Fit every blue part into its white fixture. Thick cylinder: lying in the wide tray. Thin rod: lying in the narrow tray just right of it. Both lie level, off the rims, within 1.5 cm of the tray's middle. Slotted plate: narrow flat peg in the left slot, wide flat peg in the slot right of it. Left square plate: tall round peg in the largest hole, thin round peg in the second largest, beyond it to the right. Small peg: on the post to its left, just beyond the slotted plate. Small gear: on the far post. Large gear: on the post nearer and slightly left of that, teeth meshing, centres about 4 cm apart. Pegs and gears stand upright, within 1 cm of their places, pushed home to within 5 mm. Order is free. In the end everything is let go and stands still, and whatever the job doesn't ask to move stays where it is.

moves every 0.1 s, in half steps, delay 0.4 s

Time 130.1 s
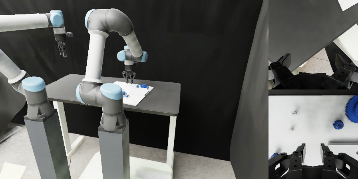C522 R492630608500600499590500457029 L368564578499600502556503417085

R538502509
R535502510
R532502509
R530502509
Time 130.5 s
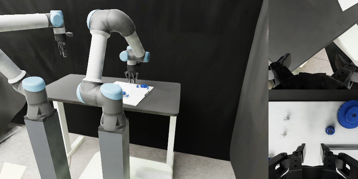C522 R497630609500600499590500457029 L368564578499600502556503417085

R528500508
R526500509
R523500507
R521500508
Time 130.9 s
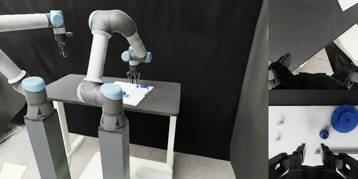C522 R500631610500600499590500457029 L368564578499600502556503417085

R519500507
R517500507
R514498506
R514500506
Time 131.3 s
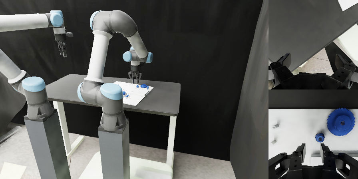C522 R503631610500600499590500457029 L368564578499600502556503417085

R513500507
R513500507
R513500507
R513500507
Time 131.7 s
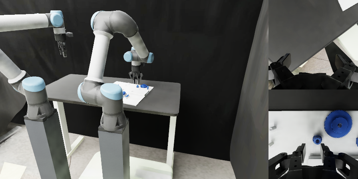C522 R505632610500600499590500457029 L368564578499600502556503417085

R510500505
R510498505
R510498505
R508500506
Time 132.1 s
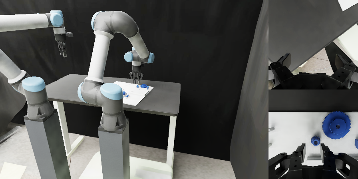C522 R506632611500600499590500457029 L368564578499600502556503417085

R508502506
R506502506
R506504506
R504502505
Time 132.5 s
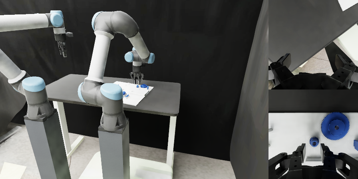C522 R507633611500600499590500457029 L368564578499600502556503417085

R504500505
R504498505
R504498505
R503498503
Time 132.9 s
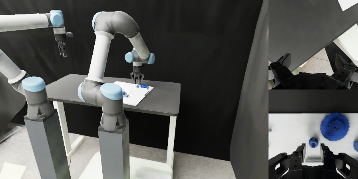C522 R507633611500600499590500457029 L368564578499600502556503417085

R503498503
R503498503
hold
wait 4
R497504499
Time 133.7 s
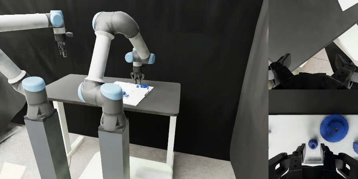C522 R508633611500600500590500457029 L368564578499600502556503417085

R499506498
R500508500500498500500
R499510498
R499510498
R499510498
R499510496
R497512497
R496512495
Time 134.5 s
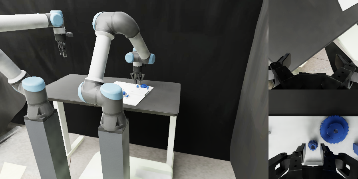C522 R508634612500600500591500458029 L368564578499600502556503417085

R496512495
R496512495
R496512495
R496514495
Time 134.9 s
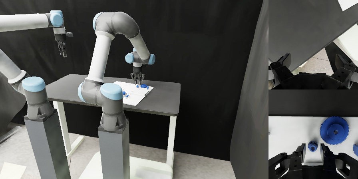C522 R508635612500600500591500458029 L368564578499600502556503417085

R496512495
R496510495
R496506495
R496504495
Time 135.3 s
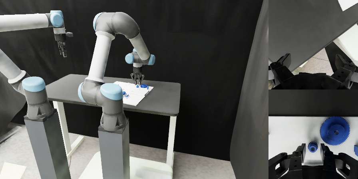C522 R508635612500600500591500458029 L368564578499600502556503417085

R497504497
R497502497
R499502498501500502471
R499500498500500500471
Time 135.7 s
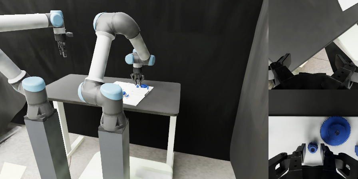C522 R508636612500600500591500458029 L368564578499600502556503417085

R500500500500500500471
hold
R501498502500500500485
R501498502500500500486
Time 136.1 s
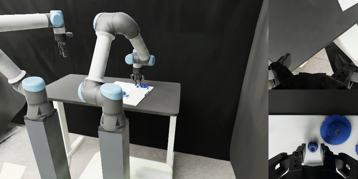C522 R508637611500600500591500458029 L368564578499600502556503417085

R501498502500500500486
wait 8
R500492500
R498482501
R495476504
R492470507
R484468516
R477468520
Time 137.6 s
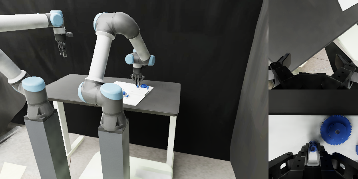C522 R508636611500600500591500458014 L368564578499600502556503417085

R475470520
R472472524
R469474527
R467474529
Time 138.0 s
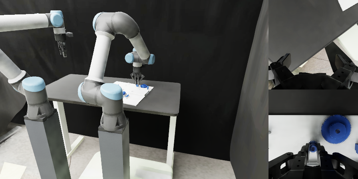C522 R506634612499600499591500458014 L368564578499600502556503417085

R465476530
R463478530
R462482531
R462486531
